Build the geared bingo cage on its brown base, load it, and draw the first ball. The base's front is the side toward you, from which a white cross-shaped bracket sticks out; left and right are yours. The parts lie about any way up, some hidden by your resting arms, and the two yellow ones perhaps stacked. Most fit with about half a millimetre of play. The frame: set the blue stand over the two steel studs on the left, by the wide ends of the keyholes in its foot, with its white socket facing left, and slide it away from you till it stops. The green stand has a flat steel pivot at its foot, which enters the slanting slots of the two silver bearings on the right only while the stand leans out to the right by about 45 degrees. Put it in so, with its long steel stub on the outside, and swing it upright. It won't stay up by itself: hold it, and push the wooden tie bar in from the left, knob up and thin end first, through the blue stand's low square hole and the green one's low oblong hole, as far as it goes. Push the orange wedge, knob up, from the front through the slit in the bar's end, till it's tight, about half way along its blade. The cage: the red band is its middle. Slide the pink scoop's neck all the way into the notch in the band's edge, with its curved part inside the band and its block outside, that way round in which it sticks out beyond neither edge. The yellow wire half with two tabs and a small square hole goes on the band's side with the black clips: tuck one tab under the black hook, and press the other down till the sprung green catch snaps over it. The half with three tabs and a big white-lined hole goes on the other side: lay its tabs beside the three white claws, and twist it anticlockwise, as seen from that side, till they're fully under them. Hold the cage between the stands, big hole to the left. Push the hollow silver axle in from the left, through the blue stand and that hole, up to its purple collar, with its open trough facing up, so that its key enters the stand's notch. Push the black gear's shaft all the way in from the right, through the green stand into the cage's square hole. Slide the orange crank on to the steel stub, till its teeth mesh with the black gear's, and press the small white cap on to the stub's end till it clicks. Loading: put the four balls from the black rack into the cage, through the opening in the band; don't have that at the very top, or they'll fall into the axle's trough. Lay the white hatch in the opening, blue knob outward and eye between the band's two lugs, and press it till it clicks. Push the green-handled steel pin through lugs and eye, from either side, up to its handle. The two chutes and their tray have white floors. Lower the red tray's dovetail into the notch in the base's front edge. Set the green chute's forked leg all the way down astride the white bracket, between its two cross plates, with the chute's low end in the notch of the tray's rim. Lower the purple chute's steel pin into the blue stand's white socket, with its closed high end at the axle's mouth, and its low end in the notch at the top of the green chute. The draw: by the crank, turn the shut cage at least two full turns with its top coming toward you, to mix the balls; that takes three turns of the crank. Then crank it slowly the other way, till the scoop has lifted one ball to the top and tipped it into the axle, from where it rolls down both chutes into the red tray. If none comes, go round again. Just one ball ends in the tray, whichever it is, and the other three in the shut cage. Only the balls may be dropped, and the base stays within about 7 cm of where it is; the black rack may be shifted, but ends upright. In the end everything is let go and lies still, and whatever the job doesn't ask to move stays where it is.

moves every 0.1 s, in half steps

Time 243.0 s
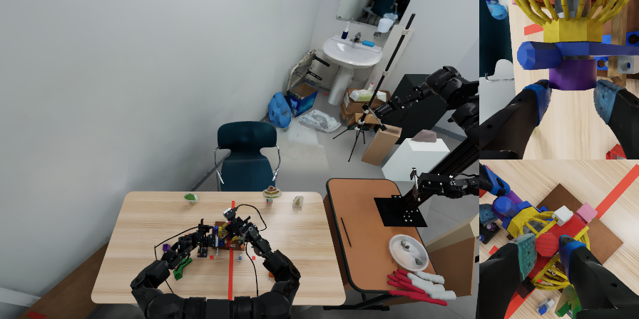C552 R477773367455576547576506564016e535741300 L457788365550564559494570429035e403738292

L508502498503502501490
L510502497
L511500499
L511500499
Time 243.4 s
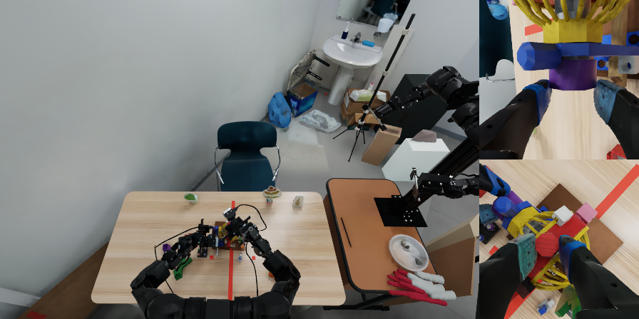C552 R477773367455576547576506564016e535741300 L457788365550564559493571430035e403738292

L500500500
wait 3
L504500498
L505498497
L505498497
L505500497
L508500498
